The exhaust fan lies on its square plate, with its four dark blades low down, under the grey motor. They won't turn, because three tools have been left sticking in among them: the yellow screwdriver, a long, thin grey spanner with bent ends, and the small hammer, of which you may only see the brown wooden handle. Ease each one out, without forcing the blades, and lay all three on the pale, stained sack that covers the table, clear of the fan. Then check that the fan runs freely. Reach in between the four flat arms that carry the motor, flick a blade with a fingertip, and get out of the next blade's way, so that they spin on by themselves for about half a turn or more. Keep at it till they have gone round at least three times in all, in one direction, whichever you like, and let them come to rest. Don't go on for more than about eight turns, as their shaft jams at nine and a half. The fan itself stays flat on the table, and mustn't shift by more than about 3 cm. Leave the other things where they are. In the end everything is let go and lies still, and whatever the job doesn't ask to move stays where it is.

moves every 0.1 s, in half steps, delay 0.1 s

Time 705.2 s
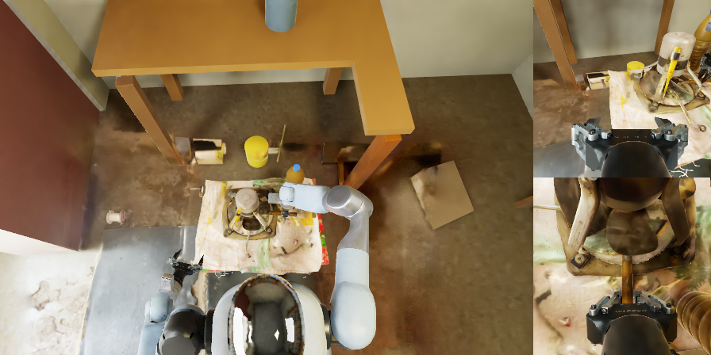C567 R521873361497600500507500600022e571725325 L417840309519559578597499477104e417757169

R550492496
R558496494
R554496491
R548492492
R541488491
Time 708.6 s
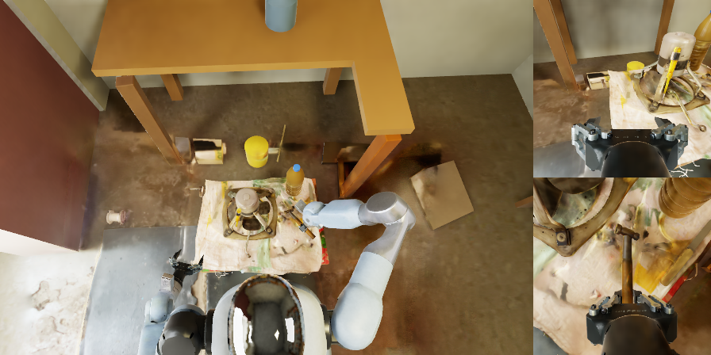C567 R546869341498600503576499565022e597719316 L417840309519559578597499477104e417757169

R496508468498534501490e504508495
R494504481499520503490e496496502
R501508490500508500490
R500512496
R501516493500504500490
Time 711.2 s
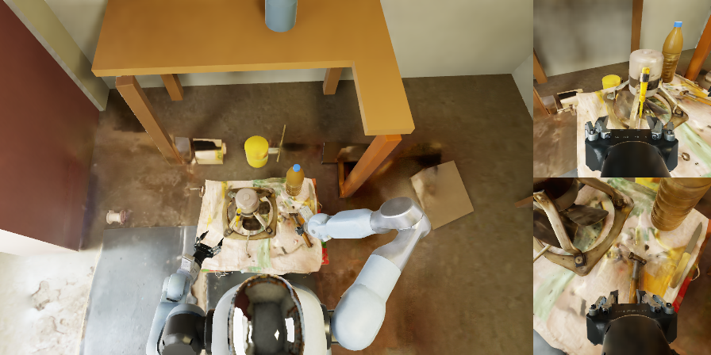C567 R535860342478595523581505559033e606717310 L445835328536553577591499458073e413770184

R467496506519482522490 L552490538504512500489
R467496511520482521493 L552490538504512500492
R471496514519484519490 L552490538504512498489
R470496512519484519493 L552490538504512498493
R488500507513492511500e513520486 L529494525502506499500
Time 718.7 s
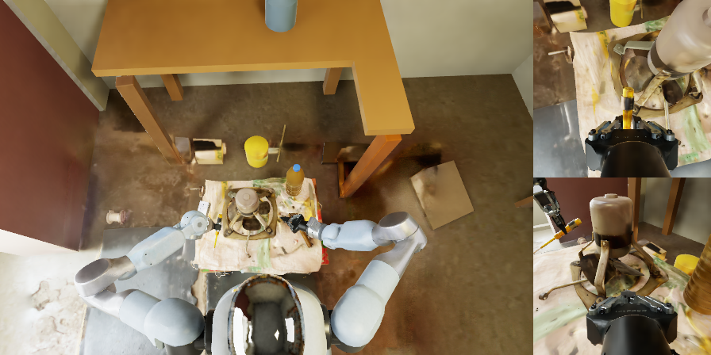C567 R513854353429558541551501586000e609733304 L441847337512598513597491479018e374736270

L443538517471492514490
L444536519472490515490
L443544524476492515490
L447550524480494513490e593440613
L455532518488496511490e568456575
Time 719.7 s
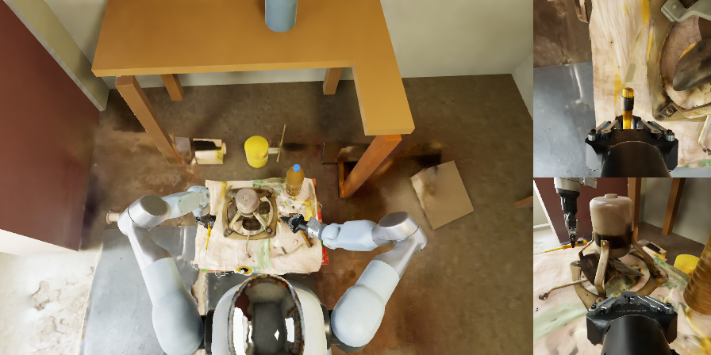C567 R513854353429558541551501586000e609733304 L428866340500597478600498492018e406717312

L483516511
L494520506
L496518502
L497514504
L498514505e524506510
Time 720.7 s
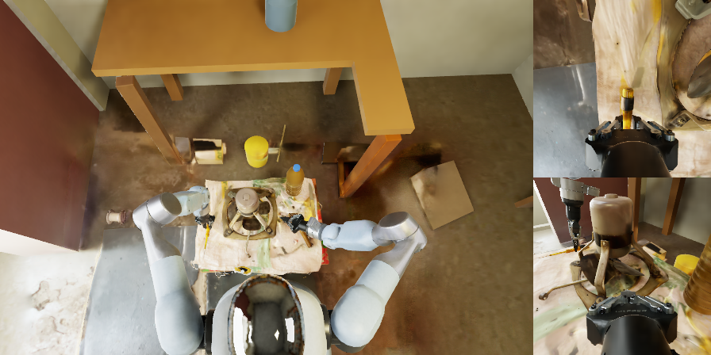C567 R513854353429558541551501586000e609733304 L426872341499597477600499492018e415720316

L500500504
L500500504
L500500504
hold
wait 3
L498500501498500501526
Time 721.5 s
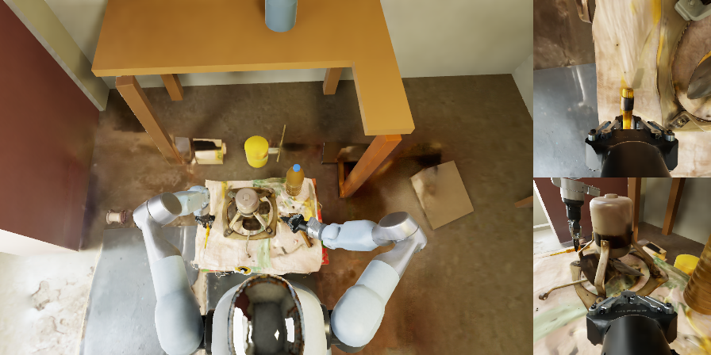C567 R513854353429558541551501586000e609733304 L426872341499597478600499491018e415720316

L498500501498500501526
L500500500500500500522
L501500497500500500507
hold
hold
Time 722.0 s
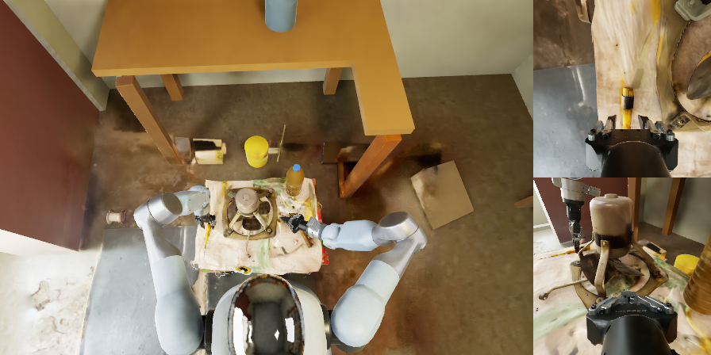C567 R513854353429558541551501586000e609733304 L426872341499597477600499491044e415718316

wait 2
L505466497
L511432492
L531444486506498499500
L544472472508498498500
L551488452504500498500
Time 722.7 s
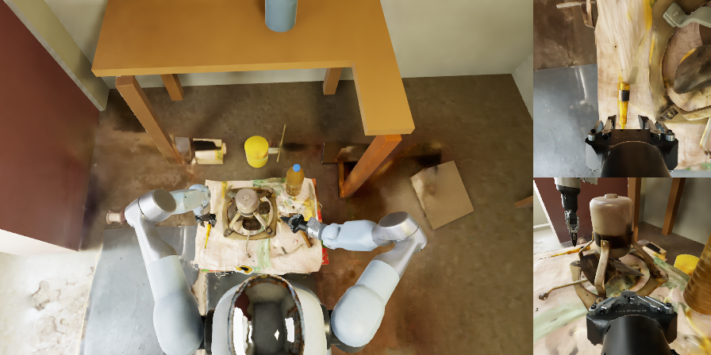C567 R513854353429558541551501586000e609733304 L430863338498598481600500493044e412710315

L552488458504500500500
L556488461506500499500
L559488461505500497500e474498487
L559490461505500497500e468510483
L562494464507500496500
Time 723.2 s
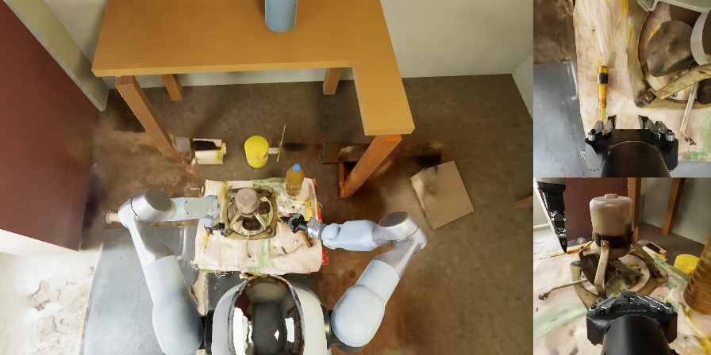C567 R513854353429558541551501586000e609733304 L442860330498599487600501495044e409707314

L566494462505500497500
L563494466504500498500e485524492
L563494473506502499505e477536487
L565498474505498497505
L570498473504500495506
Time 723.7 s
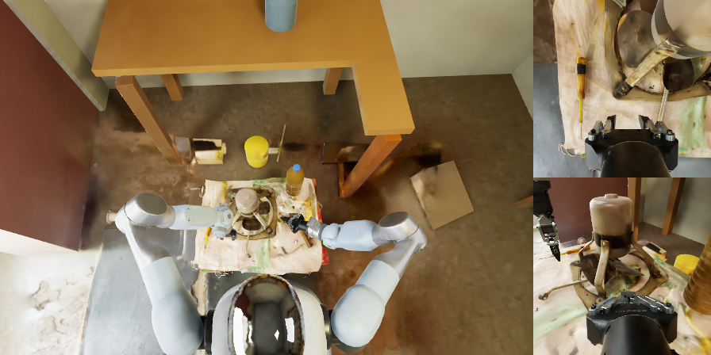C567 R513854353429558541551501586000e609733304 L456859323499600493600501496047e406712312

L567498477505500497500e498540496
L560498476504500500505e491548491
L557500478503498496500
L547500486503500496500
L527500490e491530491
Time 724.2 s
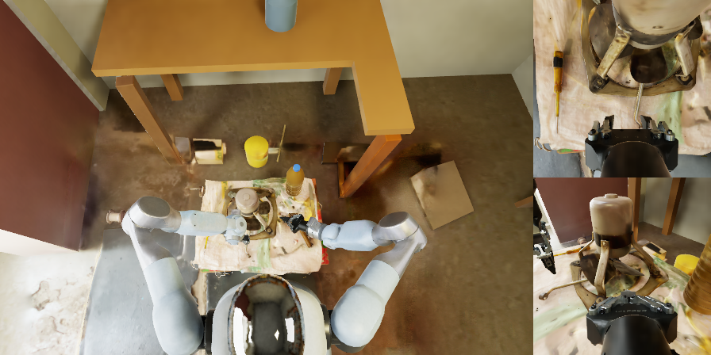C567 R513854353429558541551501586000e609733304 L469858319500600497600500497053e407719312

L520500491e485536485
L522500490502498499500
L526500493
L522500490
L519500492e492530489
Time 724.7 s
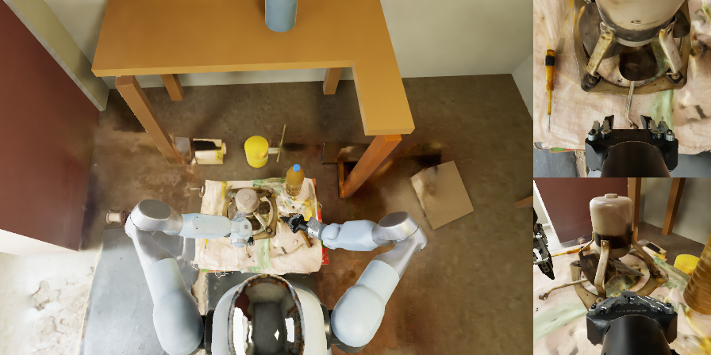C567 R513854353429558541551501586000e609733304 L473858318499600499600501497053e406725311

L519500494502500499500e487534484
L522500490
L517500493
L511500496
L505500497e494512494
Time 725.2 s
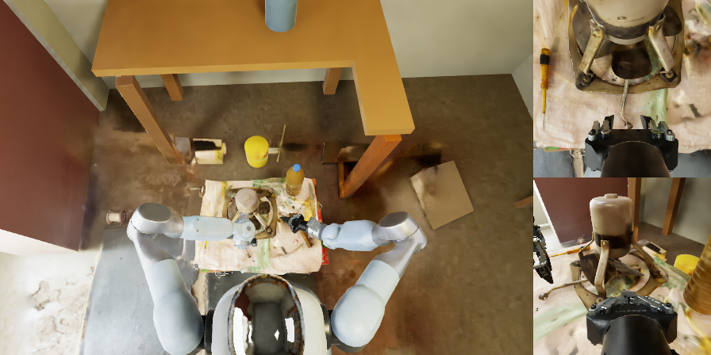C567 R513854353429558541551501586000e609733304 L476858317500600500600500497053e405729309

L504500498e493510492
L503500496
L504500498
hold
hold
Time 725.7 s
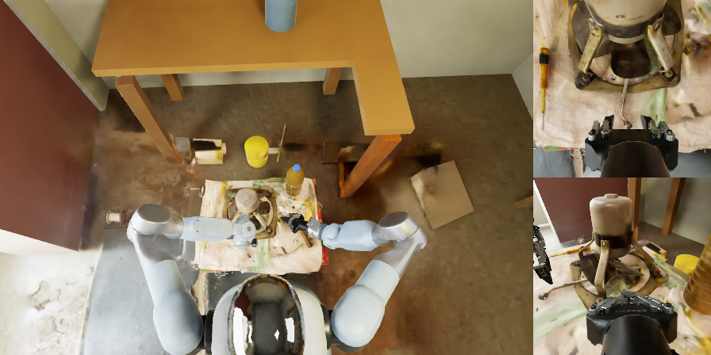C567 R513854353429558541551501586000e609733304 L477858317500600499600500497053e405730309

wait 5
L498520501
L498540501
L497530499
L496526500e496530489
L497530504502502499500e495534487
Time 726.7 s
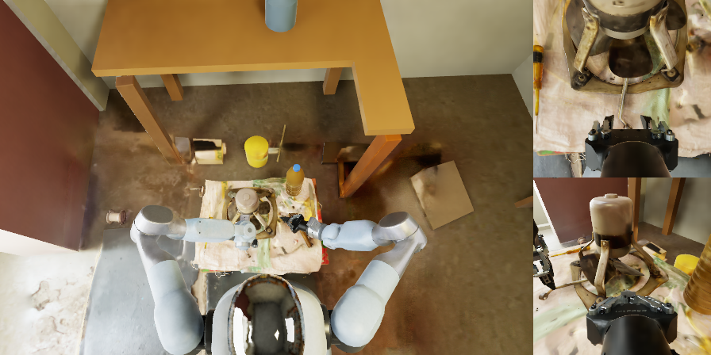C567 R513854353429558541551501586000e609733304 L477864318500600500600500496053e406734308

L495534498
L497518499
L498514501
L501516502
L498518501
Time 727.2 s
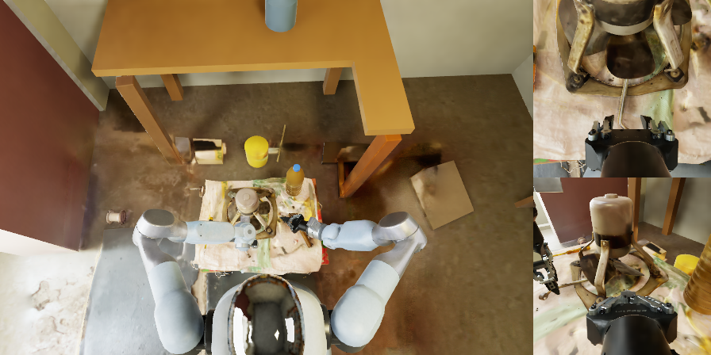C567 R513854353429558541551501586000e609733304 L477869318500600500600500496053e407738307

L498516501
L497516499e501518493
L499516498e500518491
L497512499
L496506502500498500460
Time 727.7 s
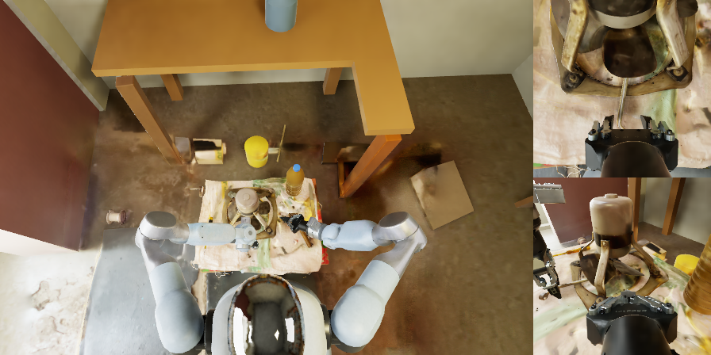C567 R513854353429558541551501586000e609733304 L477873317500600500600500496053e407741306

L499502503500500500460
L499500503500500500460
L499500503500500500477
L499500503500500500477
L499500503500500500476
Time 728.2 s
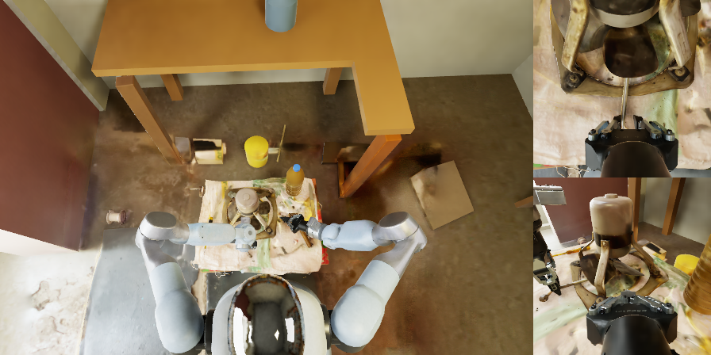C567 R513854353429558541551501586000e609733304 L477873317500600500600500496024e407741306

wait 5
L500494491
L500488484
L498490462
L498494446
L498496433
L499498430
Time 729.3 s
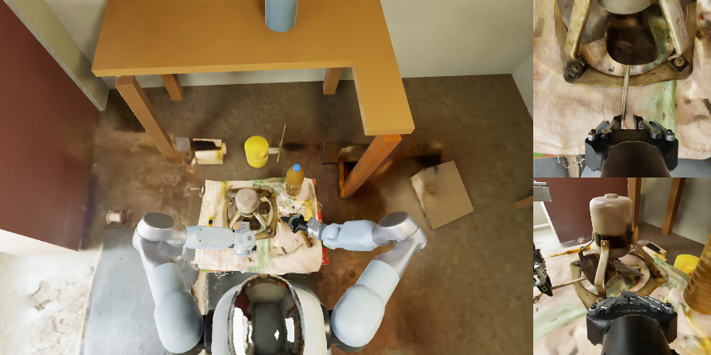C567 R513854353429558541551501586000e609733304 L476871309500600501600500496024e405742304

L499496435e480520477
L499494444e480520477
L503492455
L503478455
L499466448
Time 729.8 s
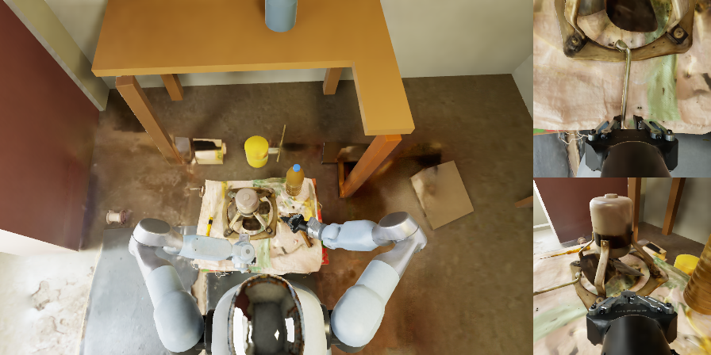C567 R513854353429558541551501586000e609733304 L476869297500600501600500496024e401744301

L501476463
L502490487
hold
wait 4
L498500505500516500490
L498502513500532500490
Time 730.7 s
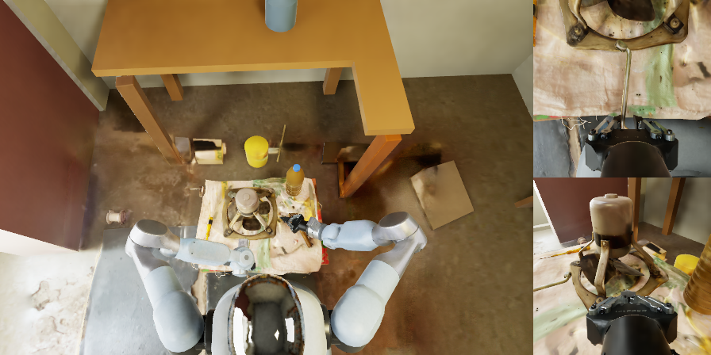C567 R513854353429558541551501586000e609733304 L476866293500600500600500493024e400743300

L498504517500536500490
L495504516501536502490
L495502516501538502490
L497502515500538500490e505490509
L495504516500538500490e503492505
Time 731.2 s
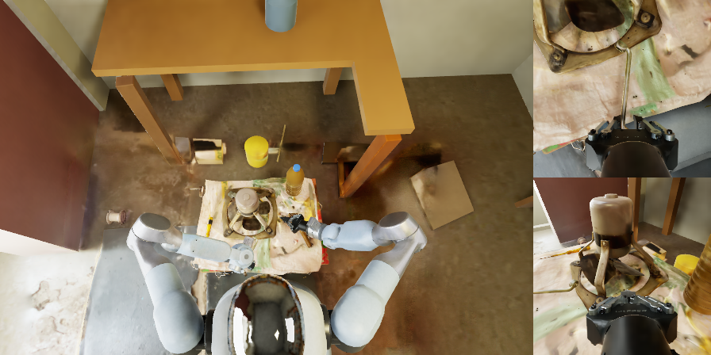C567 R513854353429558541551501586000e609733304 L475866297500600500590500456024e403738305

L496504514500536500490
L495504516500536500490
L495504516500538500490
L492504515501538502490
L494502515499536503490
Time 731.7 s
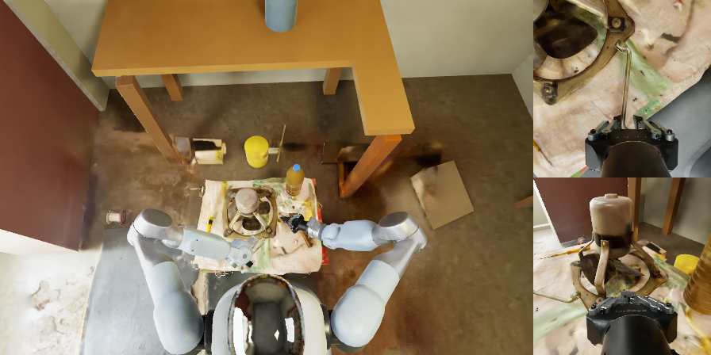C567 R513854353429558541551501586000e609733304 L474867300501600500572500431024e405734307

L494502515498536501490e543456538
L493502517500538500490e552448542
L488502520502538504490
L489504517502538504490
L492504515500538500490e552460529
